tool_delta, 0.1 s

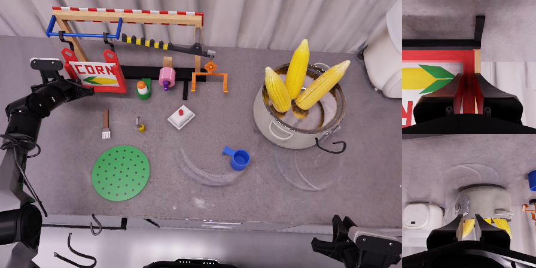R 328 600 51, 12 58 81, -99 0 15, 16. L -365 651 452, 3 64 77, -100 0 3, 14. Camera 772, 2 91 40, 100 -2 0

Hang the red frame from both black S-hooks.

R500500500500500500500 L497500501500500501486
